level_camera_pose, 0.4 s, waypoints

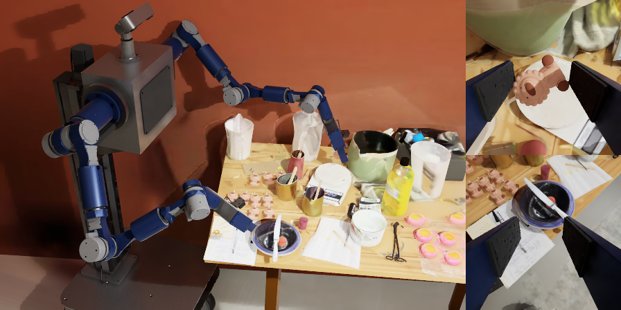R 40 1121 1268, 49 77 41, 64 0 -77, 45. L 419 1176 1724, 40 91 6, 10 2 -100, 59. Camera 1286, 0 56 83, 100 0 0
R510780567549577541564500423045 L605794681540591506510502400059

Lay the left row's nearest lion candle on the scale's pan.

R510780567549577541564500423046 L607799681539592504509501400048
